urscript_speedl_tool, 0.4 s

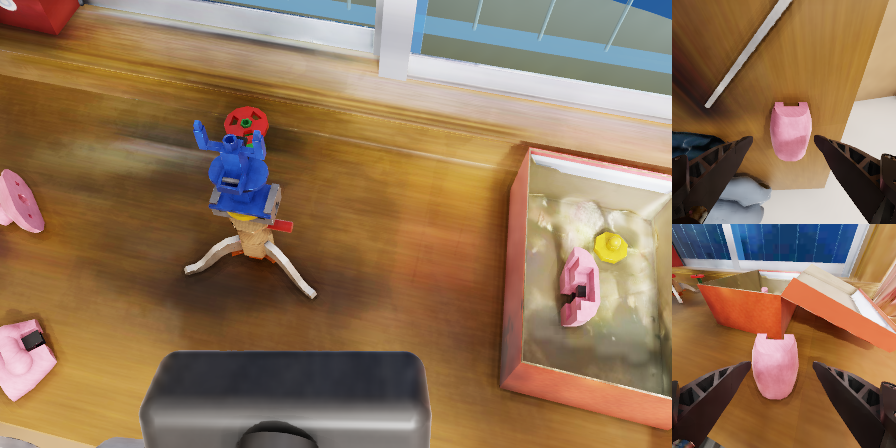R 442 782 35, -9 50 86, 99 1 10, 81. L -722 784 360, -44 88 20, -41 0 -91, 82. Camera 854, -1 87 49, 100 1 0

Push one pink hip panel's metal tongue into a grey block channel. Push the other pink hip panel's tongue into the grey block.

speedl(in_tool([-0.015, 0.000, 0.004, -0.02, 0.00, 0.02]), a=5) # right
rq_move(0) # right
speedl(in_tool([-0.005, 0.006, 0.015, 0.01, -0.02, 0.02]), a=5) # left
rq_move(0) # left
